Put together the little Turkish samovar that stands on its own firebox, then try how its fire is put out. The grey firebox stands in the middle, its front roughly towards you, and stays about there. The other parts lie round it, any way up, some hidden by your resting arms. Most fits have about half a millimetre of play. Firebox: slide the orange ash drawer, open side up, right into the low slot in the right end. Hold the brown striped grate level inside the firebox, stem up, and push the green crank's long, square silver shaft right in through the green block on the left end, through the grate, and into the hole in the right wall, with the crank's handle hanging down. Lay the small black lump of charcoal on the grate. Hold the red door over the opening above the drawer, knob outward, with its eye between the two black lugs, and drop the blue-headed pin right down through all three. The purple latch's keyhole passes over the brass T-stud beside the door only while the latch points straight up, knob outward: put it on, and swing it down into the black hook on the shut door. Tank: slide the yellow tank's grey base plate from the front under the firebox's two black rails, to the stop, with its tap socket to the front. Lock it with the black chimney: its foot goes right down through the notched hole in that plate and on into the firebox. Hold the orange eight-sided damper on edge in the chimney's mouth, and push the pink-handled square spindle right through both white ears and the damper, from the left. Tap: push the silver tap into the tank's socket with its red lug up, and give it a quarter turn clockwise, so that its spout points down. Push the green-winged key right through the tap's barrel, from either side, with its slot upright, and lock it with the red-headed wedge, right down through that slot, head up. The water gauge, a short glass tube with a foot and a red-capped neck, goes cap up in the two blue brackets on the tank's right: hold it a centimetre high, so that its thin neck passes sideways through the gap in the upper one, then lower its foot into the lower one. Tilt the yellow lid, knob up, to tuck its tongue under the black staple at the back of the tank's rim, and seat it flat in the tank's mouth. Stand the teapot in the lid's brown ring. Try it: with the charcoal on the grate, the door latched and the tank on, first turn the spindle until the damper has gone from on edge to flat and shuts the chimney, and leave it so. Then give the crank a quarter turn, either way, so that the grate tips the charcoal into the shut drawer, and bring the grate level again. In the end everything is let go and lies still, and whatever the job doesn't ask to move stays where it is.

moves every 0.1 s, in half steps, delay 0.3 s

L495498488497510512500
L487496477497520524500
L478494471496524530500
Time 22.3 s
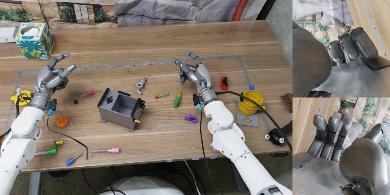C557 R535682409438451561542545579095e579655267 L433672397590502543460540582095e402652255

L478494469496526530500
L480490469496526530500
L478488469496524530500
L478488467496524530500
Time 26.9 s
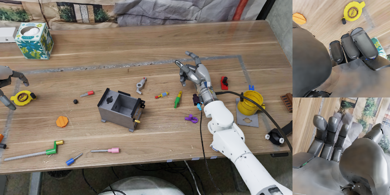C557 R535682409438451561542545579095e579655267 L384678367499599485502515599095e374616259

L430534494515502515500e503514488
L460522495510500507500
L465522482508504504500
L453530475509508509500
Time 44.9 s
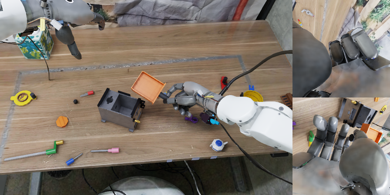C557 R519675357405523523532550581014e618618258 L458620372484595527547483587091e383616281

R522556475486496497490 L453536485482490495500
R530568472484494495490 L443546482478488495500
R519546481490496497490 L461528490488492495500
R517550487488496497490e490524497 L459528489488492495500
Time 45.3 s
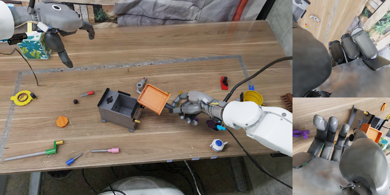C557 R525685353405528517530555578014e618619256 L450626368487598515541491591091e379614275

R515562483484492495490e484536505 L455538483482490493500e482484467
R515574481480492495490 L441548484480488495500e480482463
R507546490488496497490 L458532491488492497500
R498544498486496497490 L461532490486492495500
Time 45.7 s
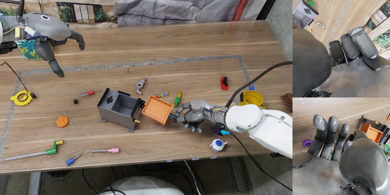C557 R528696349406532510528561574014e617621256 L442633365491600504536500593091e377614270

R490556497482492495490 L455538483482490493500
R488566501480492495490 L443550482480486495500
R475540508488494497490 L443552482478488493500
R467516514 L443552480478488493500
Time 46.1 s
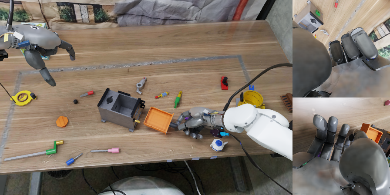C557 R529707347407536502527567569014e614626260 L434641362495600492531509595091e374612265

R461504514498500500490 L443552482480488493500
R478504507 L447552481478488493500
R490502503 L451550483478488493500
L457544487480488493500
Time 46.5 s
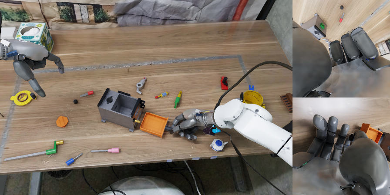C557 R524712348407538497527571566014e609631266 L424651358502597478524521595091e374613261

L471530490488492495500
L478524493490494497500
L480522493490494495500
L482520495490494495500
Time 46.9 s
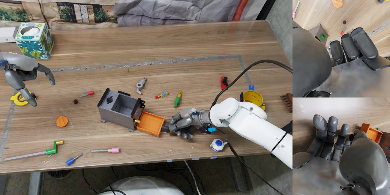C557 R522712349407537497526571566014e608633268 L417658356508594467519532593091e374613260

L484516497492496498500
L488512497494496498500
L490508499494496498500
L490510497494498498500
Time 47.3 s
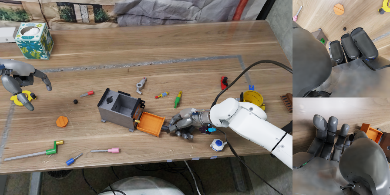C557 R522712349407537497527571565014e608633268 L413664354512591460516538591091e374615261

L490510499496498498500
L490508499496496498500e496490502
L494502500e496488500
L492500501
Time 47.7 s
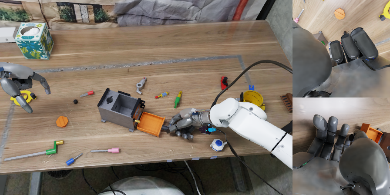C557 R522712349407537497527571565014e608633268 L412666353513589457516541590091e375615261

L496496504
L498496504
L498496502
L498496502
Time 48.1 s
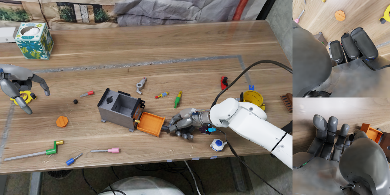C557 R522712349407537497527571565014e607633268 L411667353515588455515543589091e374614261

L498498502
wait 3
R498500500
R496502502500498502490
R492502503
R490500503
R486498503
R488500503
R488502503
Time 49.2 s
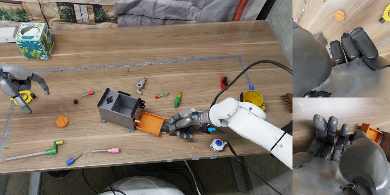C557 R521713350407537497526571566014e607633268 L411666353515588456515543589091e374614261

R490504503
R488504503
R488504503
R486502503
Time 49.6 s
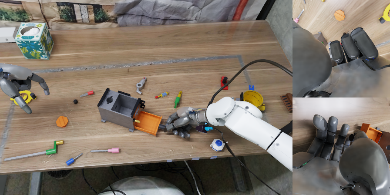C557 R519713350407537497526571566014e605634270 L411666353515588456515543589091e374614261

R486502503
R488502503
R494502502
hold
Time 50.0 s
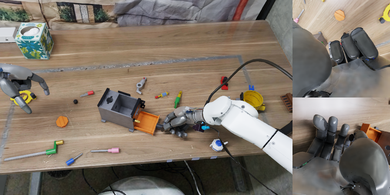C557 R517713351407537497525571566014e604636271 L411666353515588456515543589091e374614261

hold
hold
R488502503
R475502508
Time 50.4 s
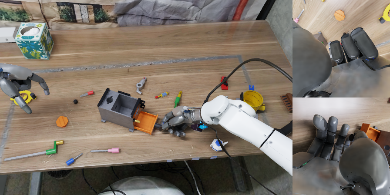C557 R516713352407536496525571566014e603637272 L411666353515588456515543589091e374614261

R467502512
R467500512
R467500512498500500490
R465500514
R467498512
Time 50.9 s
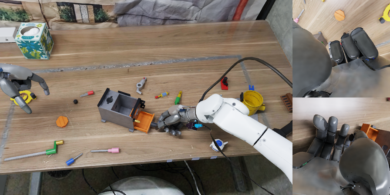C557 R510714354407537496526571565014e599638275 L411666353515588456515543589091e374614261

R471498510
R477500509
R488500505
R490500503
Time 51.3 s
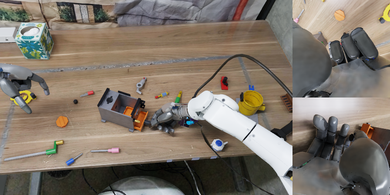C557 R505713356407537496526572565014e595640278 L411666353515588456515543589091e374614261

R488500503
R486500505
R490500503
R492500503
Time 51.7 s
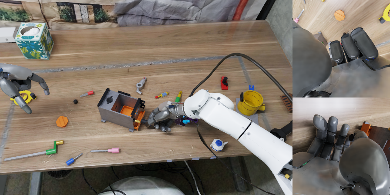C557 R502713357407537496526572565014e593641280 L411666353515588456515543589091e374614261

R490500503
R492500503
hold
hold
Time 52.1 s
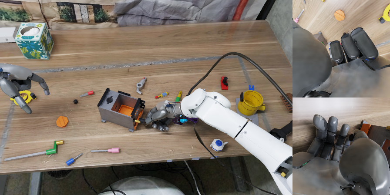C557 R500713358407537496526572565014e592641281 L411666353515588456515543589091e374614261

hold
R498500500500500500514
R498500500500500500514
R498500500500500500511
hold
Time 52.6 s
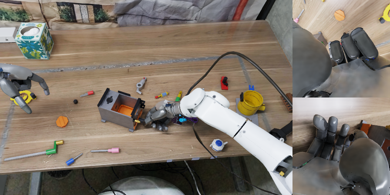C557 R500713358407537496526572565014e592641281 L411666353515588456515543589091e374614261

hold
hold
hold
hold
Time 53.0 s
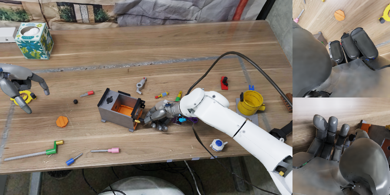C557 R500713358407537496526572565022e592641281 L411666353515588456515543589091e374614261

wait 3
R520488505
R539476510
R559462524502502496506
R562450530504504496506
R574436539504510492500
R587428546507516488500
R583434545507516486500
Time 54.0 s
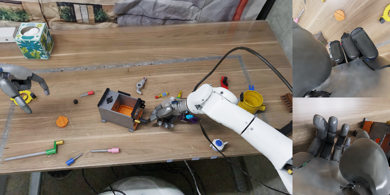C557 R508708360408538497527572564027e596637281 L411666353515588456515543589091e374614261

R572446539507514488500
R564456532507514490500
R545468523504508494500
R549474521504508492500
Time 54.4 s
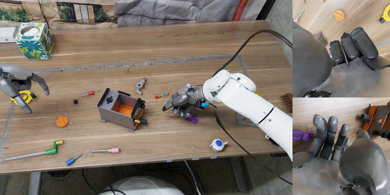C557 R523697367411545507540568562027e602631281 L411666353515588456515543589091e374614261

R559476520505510490500
R572472529505514488500
R549478519504510492500
R551482519504508492500e520472497
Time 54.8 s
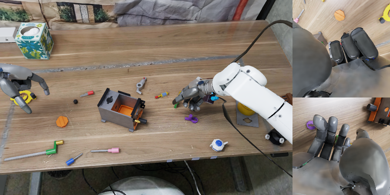C557 R533693371415550514548564561027e605628281 L411666353515588456515543589091e374614261

R561484520504510492500e522468495
R580482527505512488500
R557486520505510490500
R557490518505510490500
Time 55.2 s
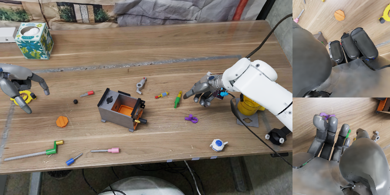C557 R544690374419554521555560558027e607624280 L411666353515588456515543589091e374614261

R565492516505510490500
R579494517503512488500
R557498512502510492500
R555500511502510492500
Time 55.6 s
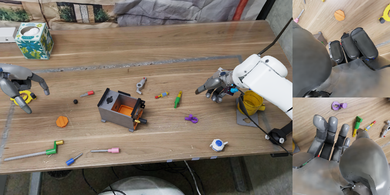C557 R553688377423558527562555556027e610621280 L411666353515588456515543589091e374614261

R567502512503510490500e514476493
R583502513505512486500e517474491
R559498512505508490500
R554500509502508492500
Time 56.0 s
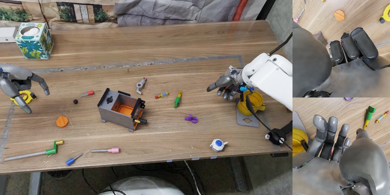C557 R565688379429562533568551553027e611619278 L411666353515588456515543589091e374614261

R564506508503510490500
R581506511505512486500
R558504506503508490500
R556506506502508492500
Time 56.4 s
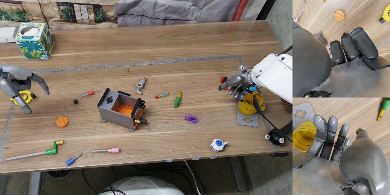C557 R579689382437567540576543548027e614616277 L411666353515588456515543589091e374614261

R566508506505510490500
R582510505505512486500
R556506504502508492500
R554506501502508492500
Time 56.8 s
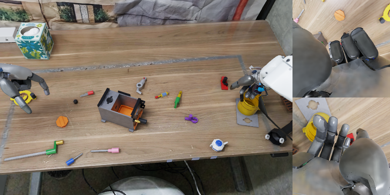C557 R589691383443569544581538545027e614615275 L411666353515588456515543589091e374614261

R566506504503510488500
R580510503503512486500
R554506499502508492500
R554506497502508492500
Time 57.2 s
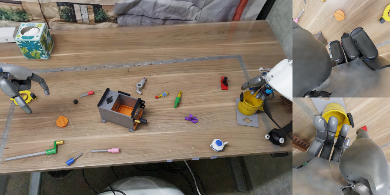C557 R603693384452572550587530540027e615615273 L411666353515588456515543589091e374614261

R566506500505508488500
R580508499505510486500
R556506498502508492500
R556502496503508490500
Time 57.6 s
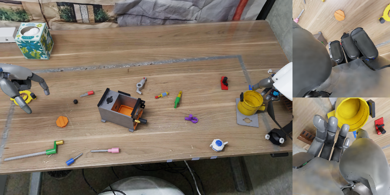C557 R614694384461574554591523535027e615616272 L411666353515588456515543589091e374614261

R566500498503510488500
R578502495503512486500
R554502497503508490500
R548502495502506492500
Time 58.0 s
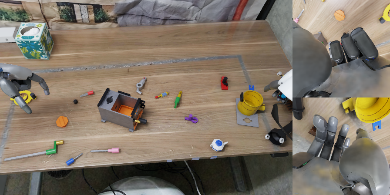C557 R626696383470576558594516529027e616616271 L411666353515588456515543589091e374614261

R552500495505506490500
R561498494503508490500
R551496493502508492500
R536496496502506494500
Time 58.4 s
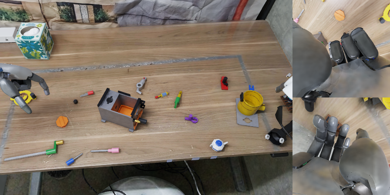C557 R638696383478577561597508524027e616617270 L411666353515588456515543589091e374614261

R526504502502504494500
R520510503
R512512505
R512508505502502498500
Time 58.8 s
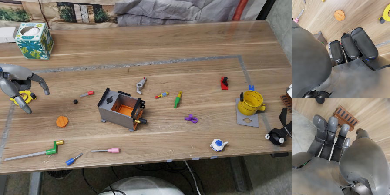C557 R646696381485577562598503520027e616617270 L411666353515588456514543589091e374614261

R512508505
R510508505500502498500
R512508505
R506506504502500498500
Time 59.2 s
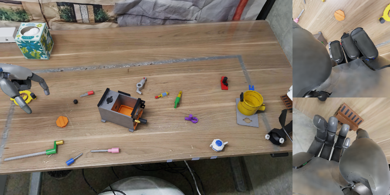C557 R648699382487577563598501519027e615619271 L411666353515588456514543589091e374614261

R504502502
hold
hold
R500498504
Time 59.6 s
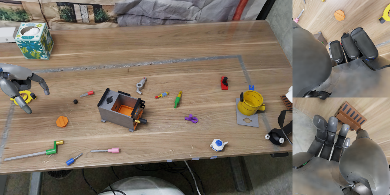C557 R650700382489577563598500518027e614620271 L411666353515588456514543589091e374614261

R500498504
hold
hold
R500514506
R498526508
